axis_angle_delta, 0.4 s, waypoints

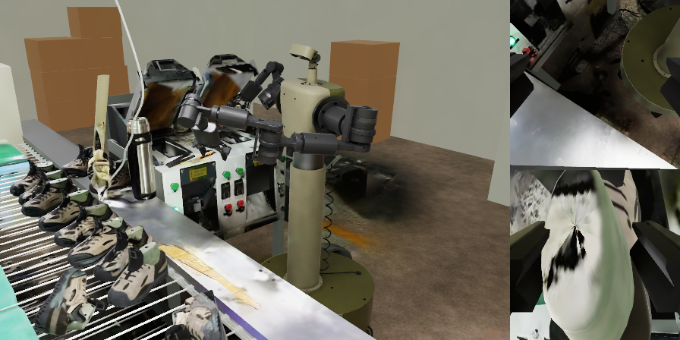R 57 -853 318, 49 -42 -76, -87 -17 -46, 46. L 431 37 340, -34 -54 -77, -77 63 -10, 77. Camera 863 1675 897, -32 -88 -34, -94 34 0

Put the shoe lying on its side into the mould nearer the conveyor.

right position: 0.4 -1.2 -2.1; rotation: -0.85 0.48 0.22 0.1; gripper: 0.0
left position: 0.0 0.0 0.0; gripper: 7.8
